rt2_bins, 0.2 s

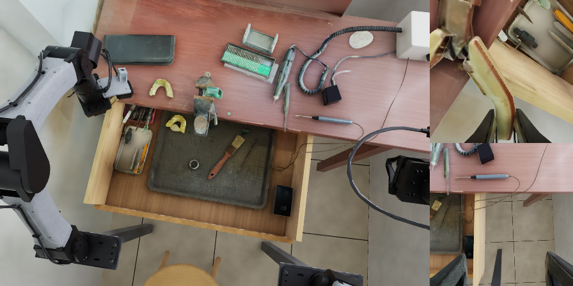R 272 -347 303, 47 3 -88, 2 -100 -2, 58. L 372 332 18, -9 4 -99, -83 -56 5, 16. Camera 146 -20 871, 20 3 -98, 15 -99 0

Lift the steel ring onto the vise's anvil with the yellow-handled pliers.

0 124 141 119 130 126 126 110 112 117 140 124 138 151 255
